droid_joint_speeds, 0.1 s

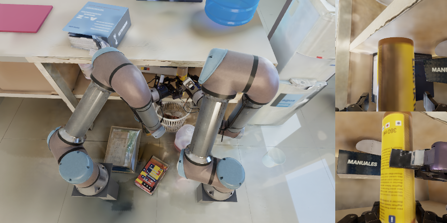R joints 75 -62 148 -252 -49 -8, 510 -120 599, 88 45 -17, -45 89 0, 57. L joints 42 -42 121 -252 -96 1, 521 -121 525, 57 -81 -13, 82 58 0, 87. Camera -198 -49 1362, 53 0 -85, 3 -100 2

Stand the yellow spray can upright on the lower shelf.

[0.00, 0.00, 0.00, 0.00, 0.00, 0.00, 0.81, 0.00, 0.01, 0.00, 0.00, 0.00, 0.00, 0.00]
